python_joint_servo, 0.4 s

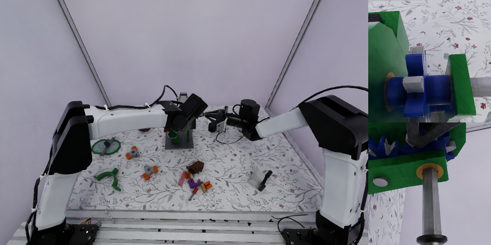R joints 23 118 63 49 -40 -86, 453 -93 175, 45 89 -10, 20 1 98, 14. L joints -54 126 108 -36 -41 -41, 414 23 173, 78 3 -62, 3 -100 -2, 26. Camera -74 2 598, 74 3 -67, 2 -100 -2
right.servo_j([0.394, 2.058, 1.096, 0.856, -0.704, -1.498])
right.gripper.move(0.014)
left.servo_j([-0.948, 2.204, 1.893, -0.623, -0.718, -0.714])
left.gripper.move(0.026)

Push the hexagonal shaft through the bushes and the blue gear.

right.servo_j([0.393, 2.058, 1.096, 0.856, -0.706, -1.498])
right.gripper.move(0.000)
left.servo_j([-0.951, 2.202, 1.901, -0.637, -0.735, -0.725])
left.gripper.move(0.027)
